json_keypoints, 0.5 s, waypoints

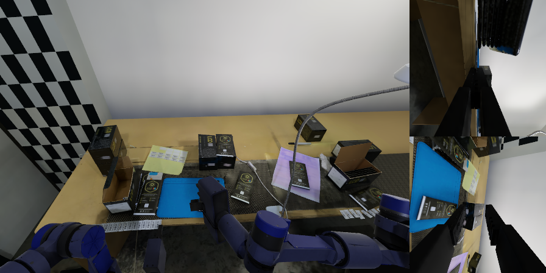R 501 15 244, 81 40 -42, 40 14 91, 24. L 479 177 2, 100 6 -1, 1 0 100, 0. Base. Camera 170 0 744, 77 0 -64, 1 -100 1
{"right": {"points": [403.1, -33.3, 294.1, 491.8, 12.1, 223.8, 509.4, 18.1, 263.4]}, "left": {"points": [359.2, 170.6, 2.6, 479.1, 177.3, 11.8, 479.0, 177.4, -8.2]}, "base": [0.0, 0.0, 0.000]}

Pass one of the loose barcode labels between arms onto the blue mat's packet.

{"right": {"points": [403.1, -33.2, 294.3, 491.7, 12.0, 223.6, 509.5, 18.0, 263.6]}, "left": {"points": [347.6, 166.0, 8.0, 467.4, 172.4, 18.1, 467.4, 172.4, -1.9]}, "base": [-0.1, -0.1, 0.000]}
